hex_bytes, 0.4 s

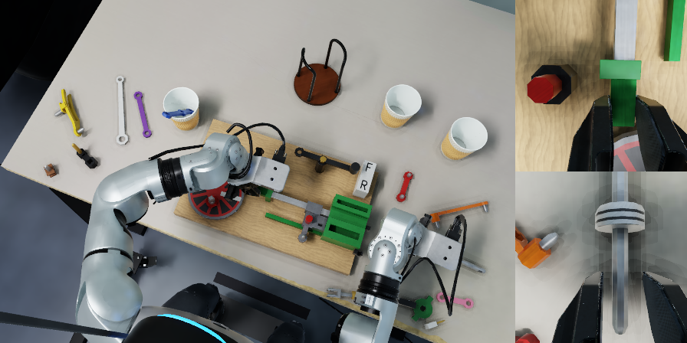R 311 920 174, 48 88 3, -41 25 -88, 23. L 1 891 274, 35 93 -11, -31 0 -95, 15. Camera 944, 0 94 33, 100 0 0

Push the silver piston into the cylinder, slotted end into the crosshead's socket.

80280182D7FF802809CCD800800800800800800FFF
